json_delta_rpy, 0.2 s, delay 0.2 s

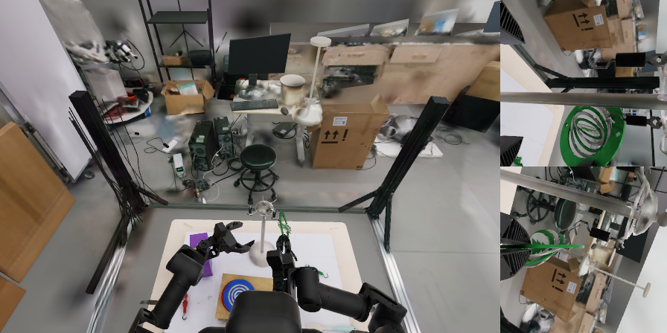R 469 -101 290, 98 -10 -19, -2 -94 35, 4. L 527 38 238, 53 -81 -25, -84 -55 -1, 94. Camera -75 20 1256, 71 2 -71, 2 -100 -1

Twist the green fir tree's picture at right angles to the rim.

{"right": {"position": {"x": 0.9, "y": 0.3, "z": -0.4}, "grip": 0.00}, "left": {"position": {"x": -0.1, "y": -1.3, "z": 0.7}, "rotation": {"roll": -0.1, "pitch": 0.0, "yaw": -0.2}}}
